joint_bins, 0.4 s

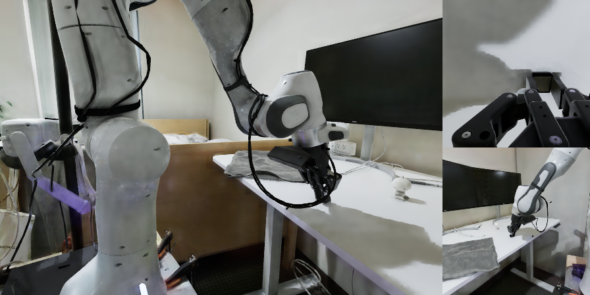R joints 6 -8 -21 -153 -8 166 4, 488 -118 16, 33 -8 -94, 19 98 -2, 22. Camera -61 -440 261, 53 82 -19, 84 -54 1

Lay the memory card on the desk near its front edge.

128 128 128 128 127 128 128 0
